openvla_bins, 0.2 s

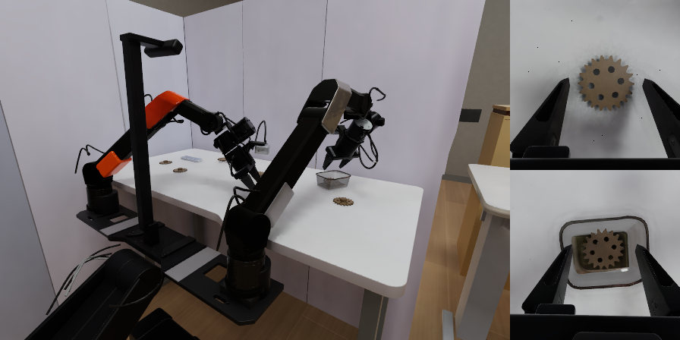R 274 -12 870, -20 62 76, 94 -11 33, 66. L 12 56 785, 57 81 12, -20 28 -94, 74. Camera 306, 0 -96 -28

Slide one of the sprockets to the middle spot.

128 128 128 128 128 128 183 130 131 129 128 128 128 199
